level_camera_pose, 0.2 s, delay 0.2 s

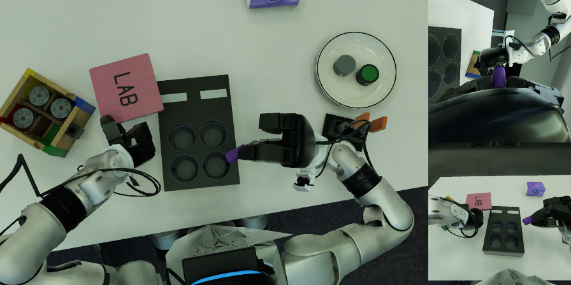R 48 572 57, -97 21 -14, -19 -97 -17, 17, tips -28 74 127, -27 99 122, -56 44 53. L -204 658 129, -48 16 86, 10 99 -13, 10, tips 21 74 120, 26 94 121, 53 41 49. Camera 780, 0 99 12, 100 0 0
R512643264403521486481403483017t500500500i500500500m500500500 L449664282452516586510599487010t500500500i500500500m500500500

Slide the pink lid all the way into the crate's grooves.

R512643264403521486481403483004i500501500 L442665276427509568512599500000
